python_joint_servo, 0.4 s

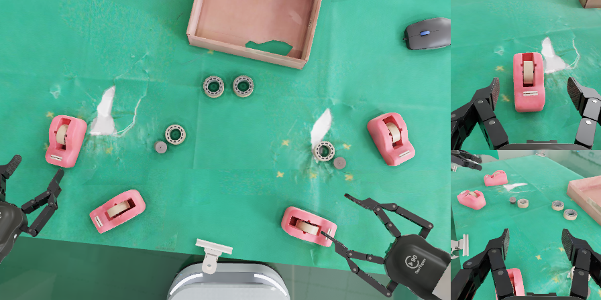R joints 33 -32 -32 57 -22 -67 -35, 379 -166 174, 50 81 -31, 85 -52 1, 64. L joints -11 30 23 -78 -15 20 52, 452 348 89, 83 -28 -48, -31 -95 2, 79. Camera 451 2 709, 5 1 -100, 1 -100 -1
right.servo_j([0.576, -0.558, -0.559, 1.000, -0.388, -1.173, -0.606])
right.gripper.move(0.064)
left.servo_j([-0.186, 0.529, 0.401, -1.364, -0.256, 0.352, 0.907])
left.gripper.move(0.079)

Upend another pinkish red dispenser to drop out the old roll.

right.gripper.move(0.065)
left.servo_j([-0.214, 0.540, 0.424, -1.347, -0.251, 0.348, 0.898])
left.gripper.move(0.080)
